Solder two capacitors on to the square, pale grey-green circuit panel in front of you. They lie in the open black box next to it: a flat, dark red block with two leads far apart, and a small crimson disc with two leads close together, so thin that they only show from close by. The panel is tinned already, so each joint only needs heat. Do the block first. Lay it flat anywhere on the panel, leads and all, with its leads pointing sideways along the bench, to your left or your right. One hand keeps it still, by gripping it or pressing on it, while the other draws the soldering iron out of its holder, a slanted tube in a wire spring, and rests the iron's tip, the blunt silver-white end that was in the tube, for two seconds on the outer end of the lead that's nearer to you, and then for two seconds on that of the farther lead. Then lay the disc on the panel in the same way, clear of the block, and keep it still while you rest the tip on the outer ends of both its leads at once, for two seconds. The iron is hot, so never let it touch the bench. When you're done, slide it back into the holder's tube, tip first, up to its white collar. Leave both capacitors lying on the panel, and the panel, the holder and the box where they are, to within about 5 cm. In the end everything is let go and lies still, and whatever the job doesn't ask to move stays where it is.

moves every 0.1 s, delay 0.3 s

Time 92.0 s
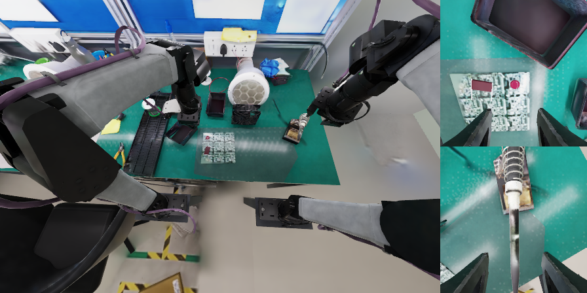C570 R575593313511599513578499437045 L470608316497600499506501600037

hold
hold
hold
hold
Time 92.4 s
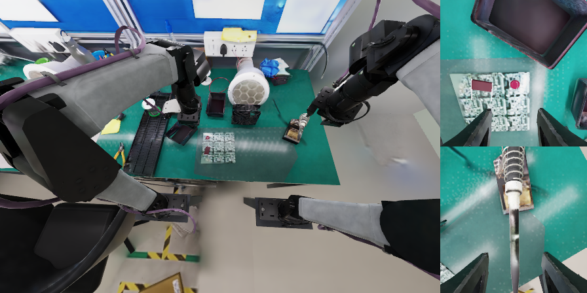C570 R575593313511599513578499437045 L470608316497600499506501600037

done
